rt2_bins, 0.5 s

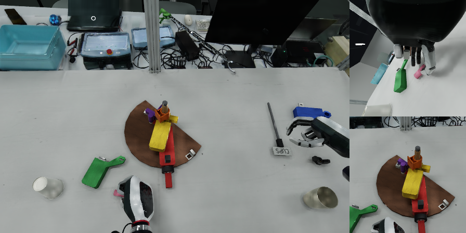R 460 -506 226, 16 97 -19, 95 -21 -24, 38, tips -29 109 192, -30 162 193, -52 159 185, -19 106 114, -62 116 85. L 318 113 28, 6 25 -97, -98 21 -1, 35, tips -66 -103 177, -64 -158 180, -84 -159 173, -37 -102 119, -79 -117 77. Camera 186 -29 844, 50 -7 -86, -6 -100 5

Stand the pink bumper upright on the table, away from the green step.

0 128 128 128 128 128 128 158 128 128 128 128 128 128 128 128 128 128 128 128 128 128 128 129 129 124 128 128 128 155 128 128 128 128 128 128 128 128 128 128 128 128 128 128 128
